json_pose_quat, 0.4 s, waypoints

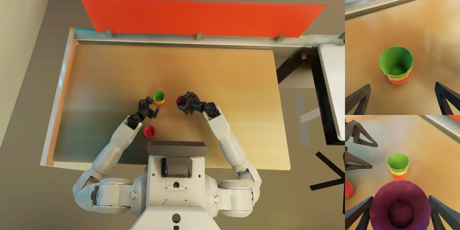R 516 -53 237, 45 71 -54, 85 -53 0, 79. L 521 128 172, 71 -46 -53, -54 -84 0, 89. Camera 54 18 1423, 30 -1 -95, 1 -100 1
{"right": {"position": [0.516, -0.053, 0.237], "rotation": [0.233, -0.768, -0.424, -0.420], "gripper": 0.079}, "left": {"position": [0.521, 0.128, 0.172], "rotation": [0.136, 0.839, -0.248, 0.464], "gripper": 0.089}}

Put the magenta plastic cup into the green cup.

{"right": {"position": [0.530, -0.033, 0.244], "rotation": [0.243, -0.757, -0.442, -0.416], "gripper": 0.075}, "left": {"position": [0.459, 0.146, 0.166], "rotation": [0.133, 0.839, -0.244, 0.467], "gripper": 0.090}}
